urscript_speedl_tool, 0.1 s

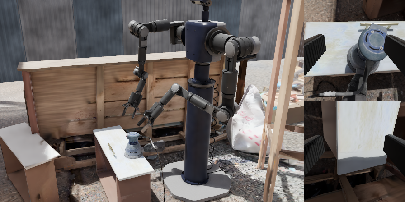R -180 825 1912, -39 90 -20, -79 -44 -42, 74. L -75 754 1567, -66 73 -17, -32 -6 95, 74. Camera 1333, 0 34 94, 100 0 0

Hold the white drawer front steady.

speedl(in_tool([-0.039, -0.050, 0.045, -0.07, -0.04, -0.01]), a=5) # right
rq_move(2) # right
speedl(in_tool([-0.068, 0.144, -0.063, -0.31, 0.42, 0.36]), a=5) # left
rq_move(4) # left
